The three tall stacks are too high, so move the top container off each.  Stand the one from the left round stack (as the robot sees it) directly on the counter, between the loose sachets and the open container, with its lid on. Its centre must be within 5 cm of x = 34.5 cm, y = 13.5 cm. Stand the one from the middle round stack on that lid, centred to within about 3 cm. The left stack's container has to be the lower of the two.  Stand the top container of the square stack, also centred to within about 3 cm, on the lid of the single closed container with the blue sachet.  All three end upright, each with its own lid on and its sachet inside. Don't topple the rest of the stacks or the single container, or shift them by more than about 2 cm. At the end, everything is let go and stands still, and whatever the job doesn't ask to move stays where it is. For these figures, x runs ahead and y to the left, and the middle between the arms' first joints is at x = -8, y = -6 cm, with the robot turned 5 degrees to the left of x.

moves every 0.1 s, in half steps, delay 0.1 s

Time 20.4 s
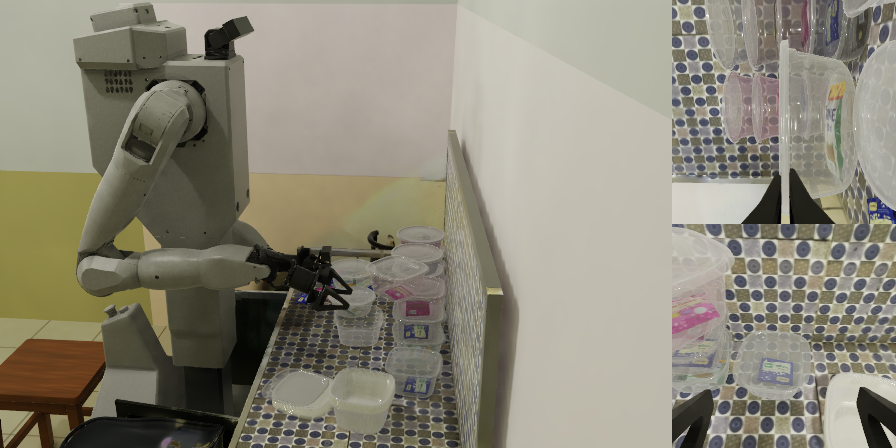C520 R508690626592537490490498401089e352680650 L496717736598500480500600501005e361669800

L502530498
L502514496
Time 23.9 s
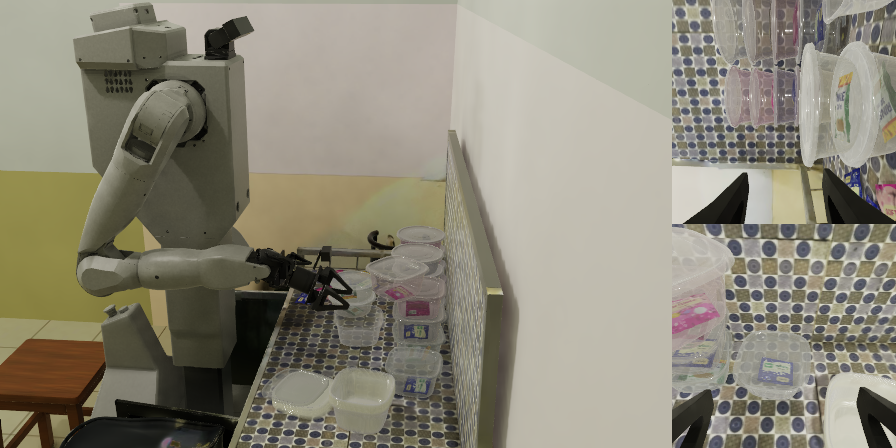C520 R508690626592537490490498401089e352680650 L481720738598500481500600499046e351662800

hold
L502500504
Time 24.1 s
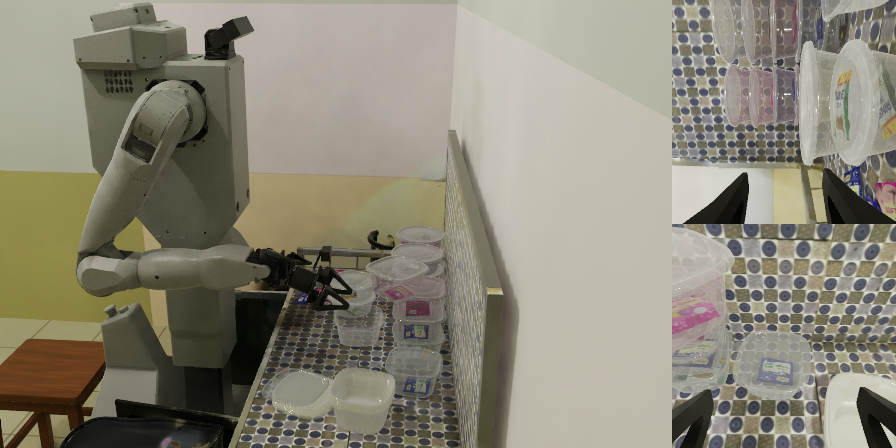C520 R508690626592537490490498401089e352680650 L481720738598500481500600500046e352662801

hold
hold
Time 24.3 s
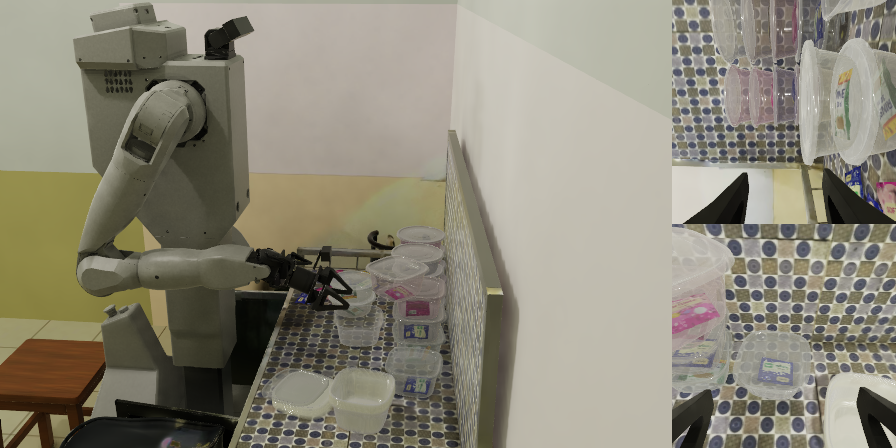C520 R508690626592537490490498401089e352680650 L481720739598500481500600500046e352662801

hold
R500496504487494495460
R501494510475488491460
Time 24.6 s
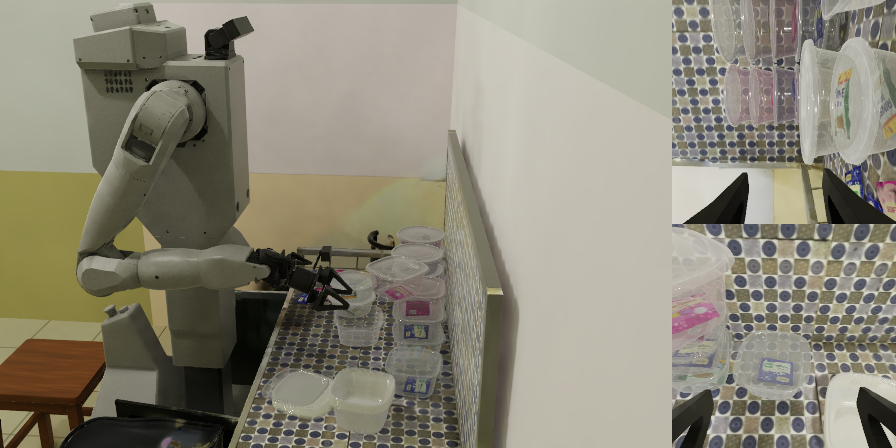C520 R509690626593536489490497401082e351680649 L481720739598500481500600500046e352662801

R497492514454480487460
R496494521442474484480
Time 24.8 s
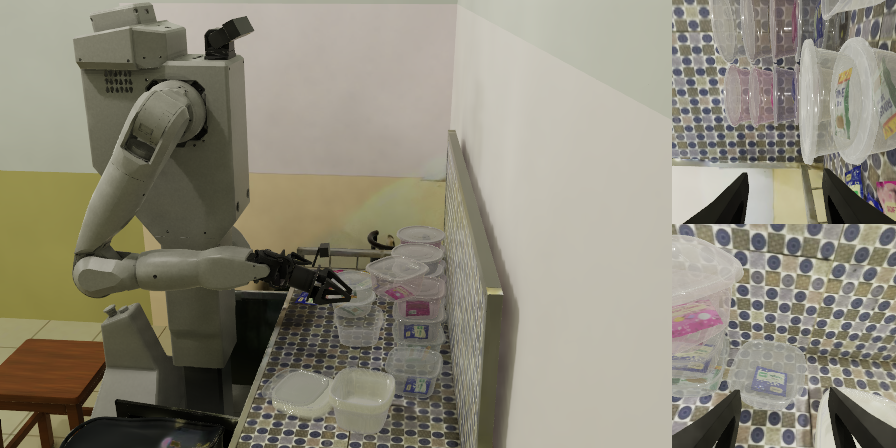C520 R509687628596528491496482402038e349679642 L481720739598500481500600500046e352662801

R496496521436470482500
R496496519436470480500
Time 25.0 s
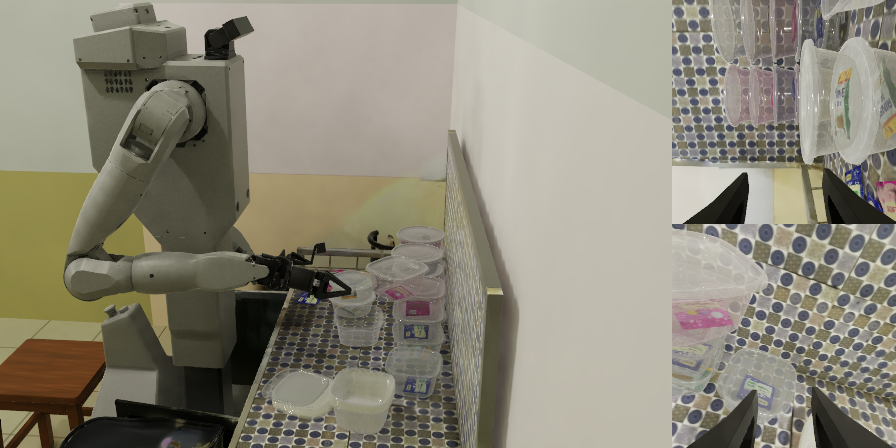C520 R509687630597522494502465406033e347677635 L481720739598500481500600500046e352662801

R498492518438470480500
R496494521438472480500
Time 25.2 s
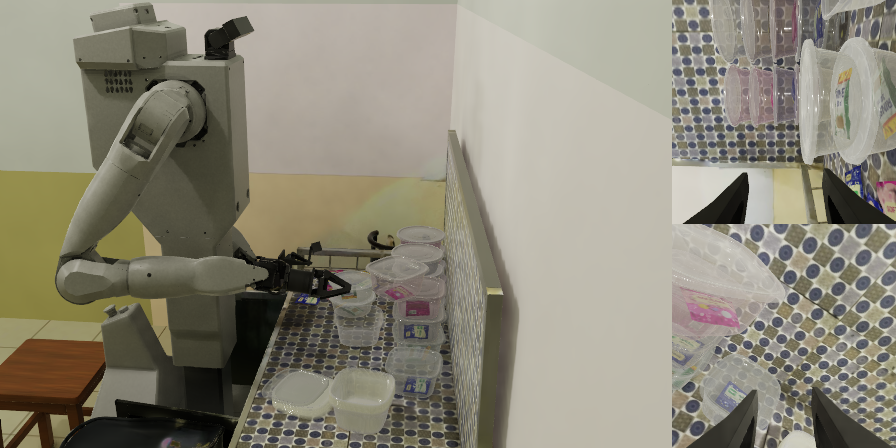C520 R509685632599513500507445417033e346675625 L481720739598500481500600500046e352662801

R498492520438472480500
R498492522438470480500
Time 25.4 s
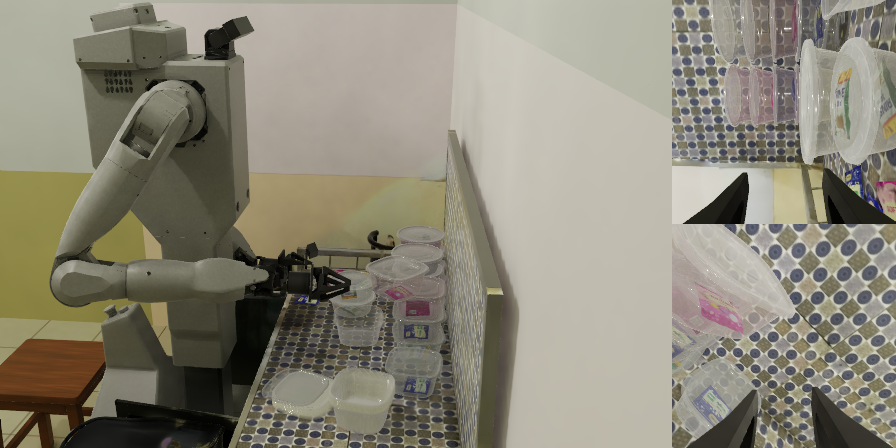C520 R508685635599506509510423437033e347671614 L481720739598500481500600500046e352662801

R500490520438470480500
R502488520438472480500
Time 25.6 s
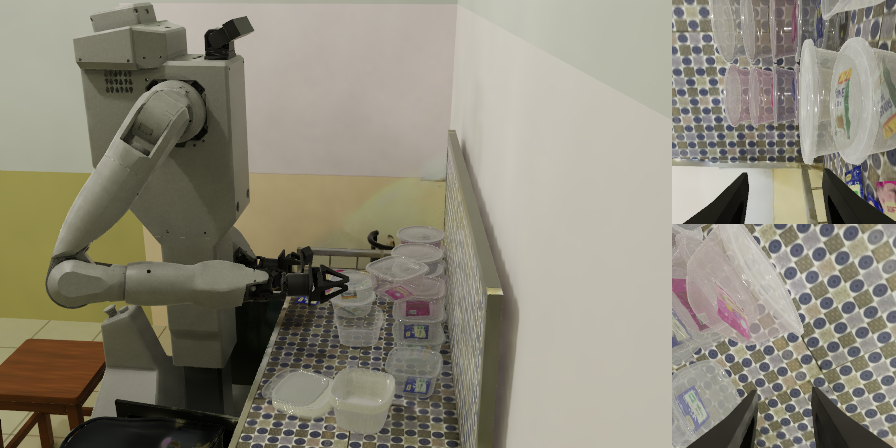C520 R507684637599503516510413451033e348669608 L481720739598500481500600500046e352662801

R504488522437472478500
R506490521437470478500
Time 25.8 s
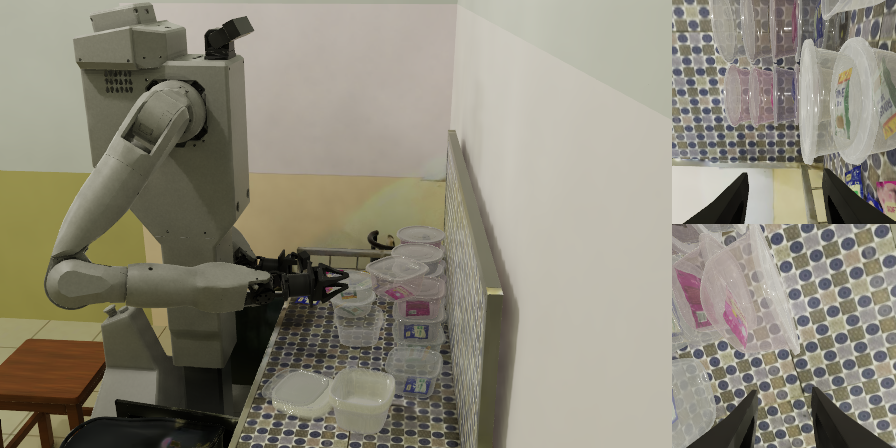C520 R507683639597500525507404473033e351666599 L481720739598500481500600500046e352662801

R520492522458480486500
R534488523477490492500
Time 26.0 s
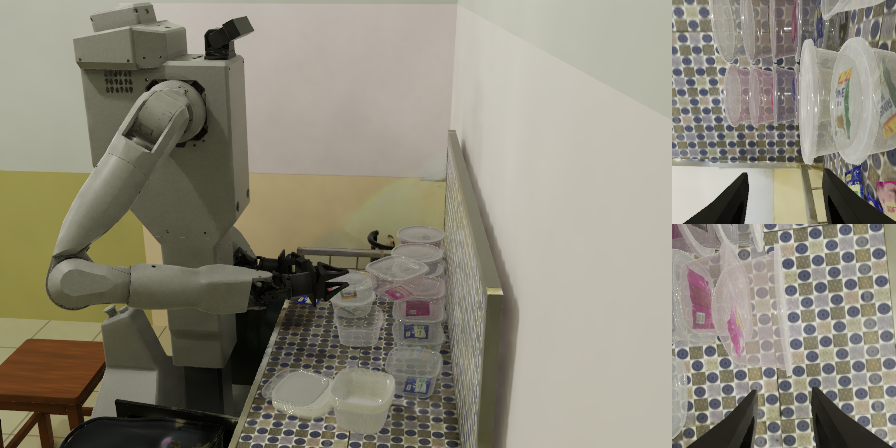C520 R508682642593500536502400497033e355664592 L481720739598500481500600500046e352662801

R534488523492496497500
R528494515
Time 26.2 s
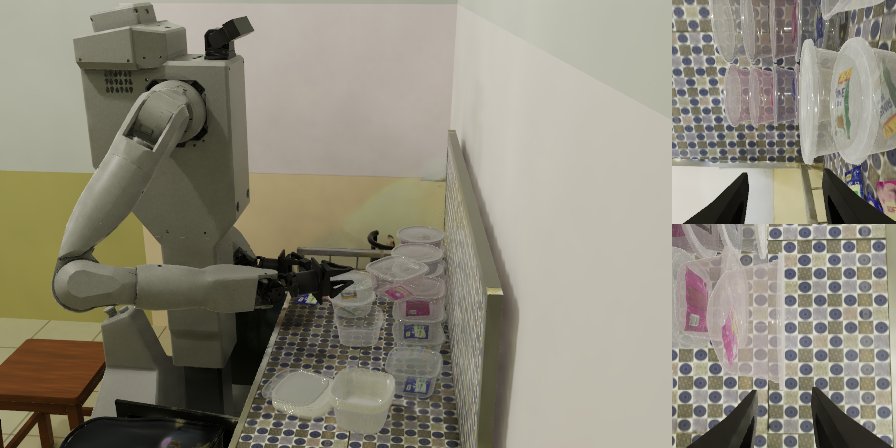C520 R512681645592500538500400500033e359665590 L481720739598500481500600500046e352662801

R516498502
R508500497
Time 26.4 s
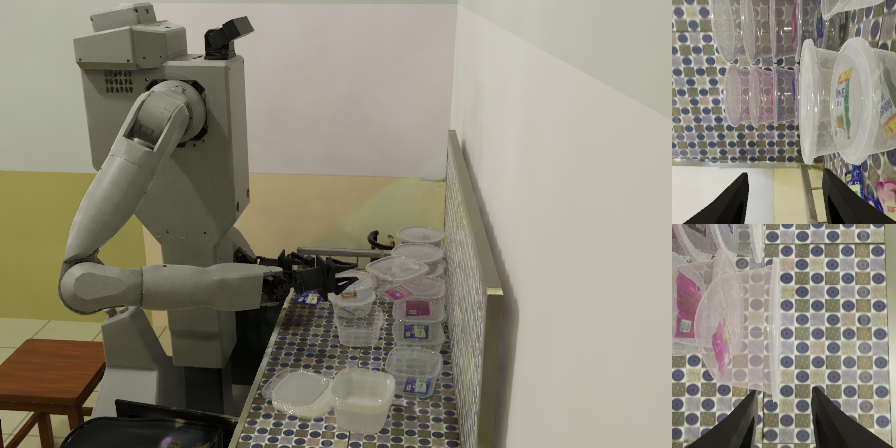C520 R514680645592500538500400500033e361666591 L481720739598500481500600500046e352662801

hold
hold
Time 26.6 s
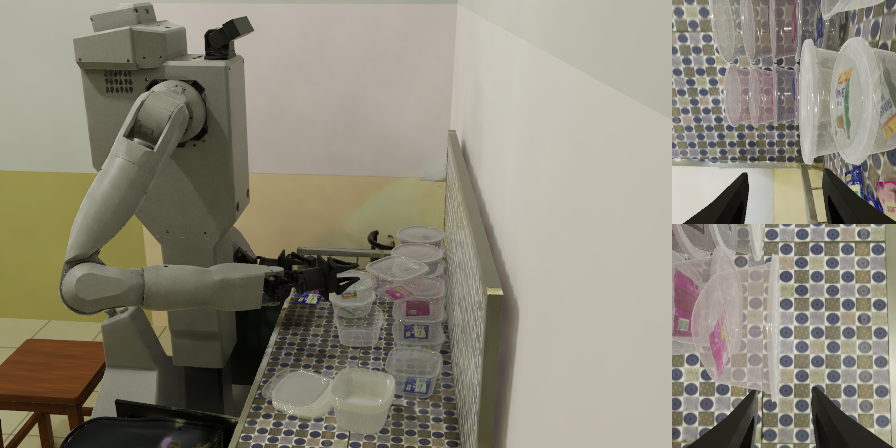C520 R514680645593500538500400500033e362666591 L481720739598500481500600500046e352662801

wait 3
R525510509
R546518517
R542508514
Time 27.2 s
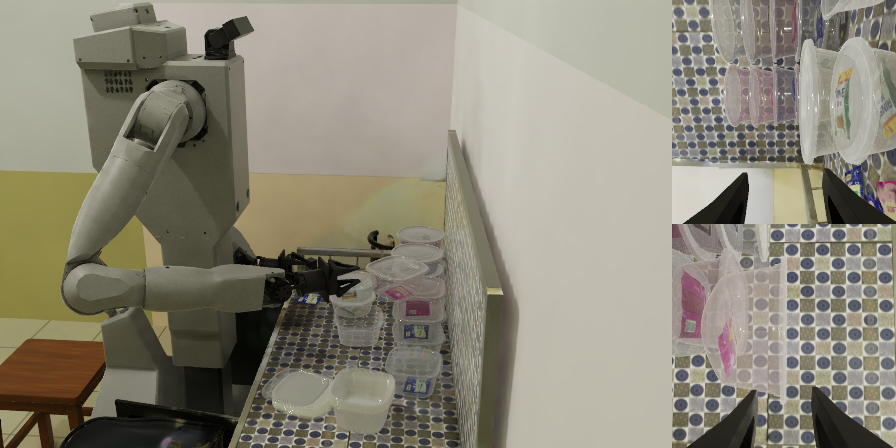C520 R517685647592502538502400500033e364669593 L481720739598500481500600500046e352662801

R533488507
R529490505
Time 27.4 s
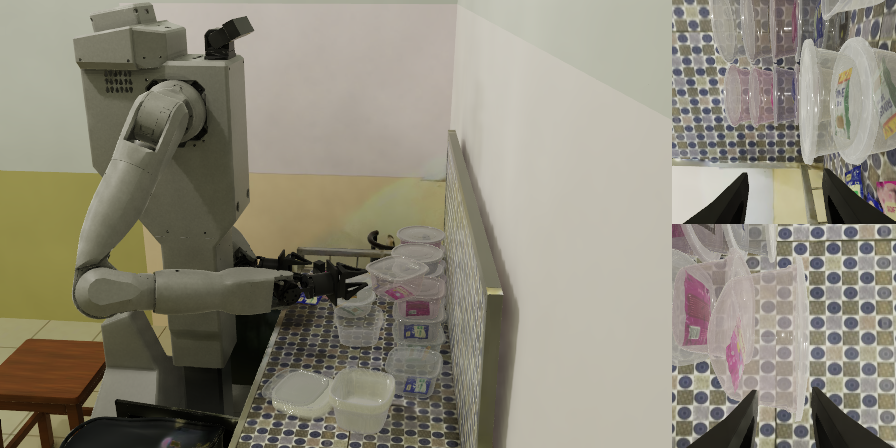C520 R521684648593501537501400500033e367671594 L481720739598500481500600500046e352662801

R525494507
R521494508
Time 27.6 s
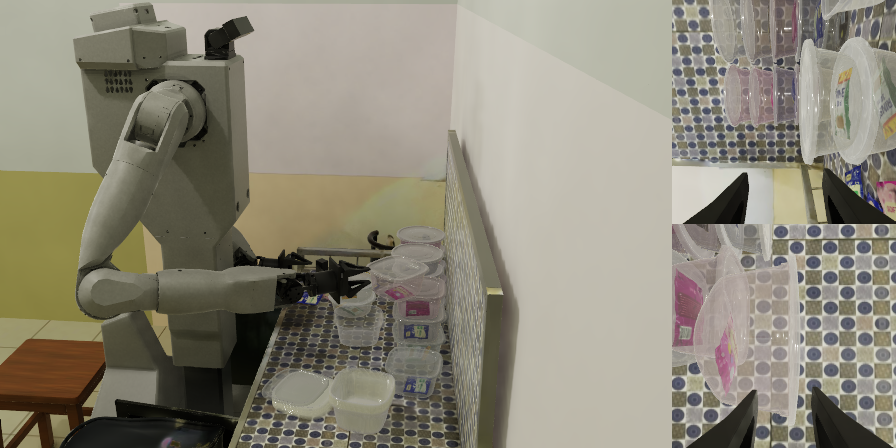C520 R522684648593501537501400500033e369671595 L481720739598500481500600500046e352662801

R513496505
R508500503
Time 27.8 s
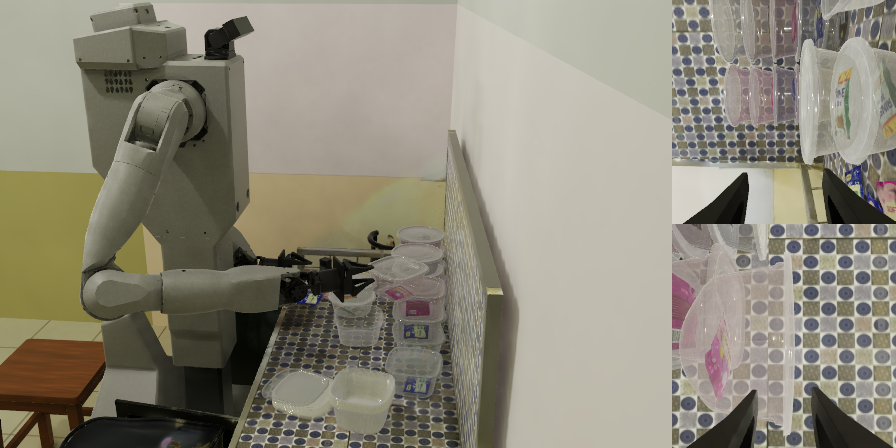C520 R524683649593500537500400500033e371672596 L481720739598500481500600500046e352662801

R504498502500500500467
R504498502500500498467
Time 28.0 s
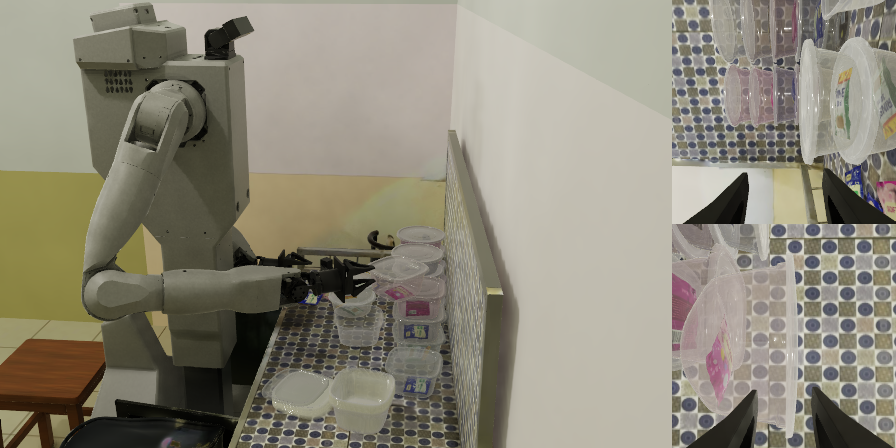C520 R525684649593501537501400500018e371672596 L481720739598500481500600500046e352662801

R502496502500500498482
hold
